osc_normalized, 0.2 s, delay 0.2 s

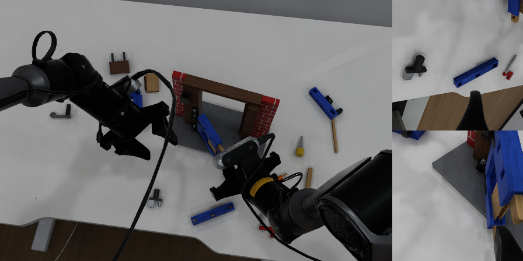R 294 -43 77, 60 49 -63, 62 -78 -1, 17. L 283 91 141, -13 -59 -80, 38 -77 51, 58. Camera 5 -17 886, 39 5 -92, 13 -99 0

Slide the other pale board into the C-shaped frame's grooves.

[0.000, 0.000, 0.000, 0.000, 0.000, 0.000, 0.65, 0.131, 0.094, -0.058, 0.101, 0.140, 0.307, -0.17]
